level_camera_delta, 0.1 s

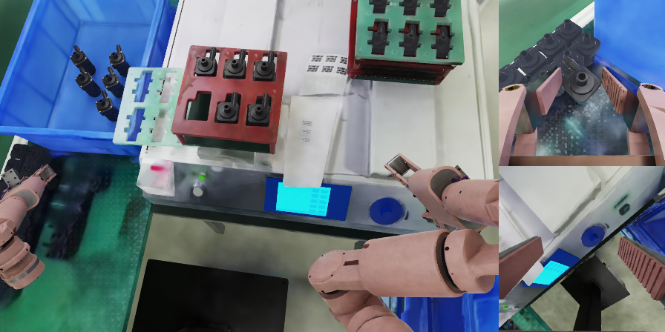R 239 620 157, 5 96 29, 62 19 -76, 81. L -592 795 265, -39 72 58, 83 0 56, 49. Camera 875, -7 94 33, 100 7 0

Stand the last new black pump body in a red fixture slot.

R500500500 L500483500500500500458
